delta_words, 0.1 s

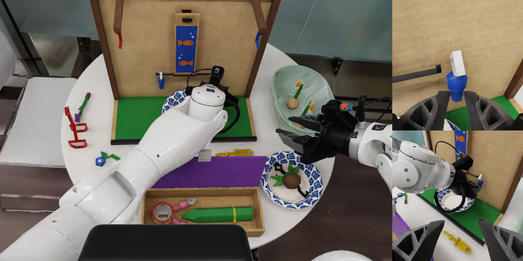R 242 594 399, -61 47 63, 72 0 69, 37. L 106 743 641, 17 50 85, 98 1 -20, 14. Camera 847, 5 84 54, 100 -6 0

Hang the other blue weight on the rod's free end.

R right 0 tipaway 0 open 1 L left 11 down 1 near 1 tipnear 1 close 14
